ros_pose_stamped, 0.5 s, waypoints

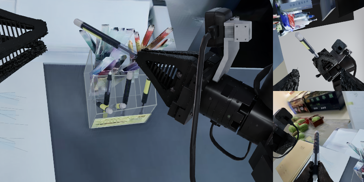R 284 -174 281, 65 72 -22, 58 -67 -46, 7. L 309 -37 281, 22 -97 6, -18 2 98, 50. Camera -8 -2 717, 47 -29 -83, -14 -96 26
right_pose: {position: {x: 0.2843, y: -0.1744, z: 0.2810}, orientation: {x: -0.771, y: -0.132, z: -0.490, w: 0.385}}
right_gripper: {position: 0.0075}
left_pose: {position: {x: 0.3089, y: -0.0365, z: 0.2812}, orientation: {x: 0.685, y: 0.019, z: 0.141, w: 0.715}}
left_gripper: {position: 0.0503}

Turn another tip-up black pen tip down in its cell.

right_pose: {position: {x: 0.2835, y: -0.1528, z: 0.2835}, orientation: {x: -0.688, y: -0.171, z: -0.542, w: 0.451}}
right_gripper: {position: 0.0000}
left_pose: {position: {x: 0.3089, y: -0.0365, z: 0.2812}, orientation: {x: 0.685, y: 0.019, z: 0.142, w: 0.714}}
left_gripper: {position: 0.0516}
